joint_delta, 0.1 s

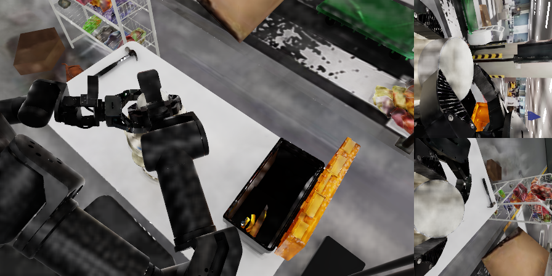R joints -25 -63 35 -139 -63 44 -1, 390 -49 332, 43 70 -56, 85 -52 0, 95. L joints 5 28 -41 -131 16 27 14, 394 -59 297, 77 -59 -23, -61 -79 -1, 97. Camera 68 -534 1024, 40 34 -85, 65 -76 0

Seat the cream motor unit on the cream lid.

R527477499496512473506460 L508490483523483471507460
